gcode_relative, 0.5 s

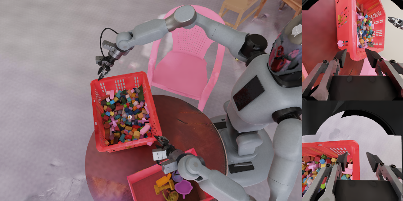R 780 -414 192, 63 17 -76, 7 -99 -15, 54. L 496 56 193, 35 -68 -64, 4 -67 74, 53. Camera 580 425 1229, -8 -51 -86, -99 15 0

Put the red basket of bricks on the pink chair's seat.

T1 G91 G1 X10.2 Y9.6 Z-53.4 A0.2 B0.1 C0.0 S39.8
T2 G91 G1 X16.7 Y-31.6 Z-35.6 A0.2 B0.2 C-0.1 S40.5
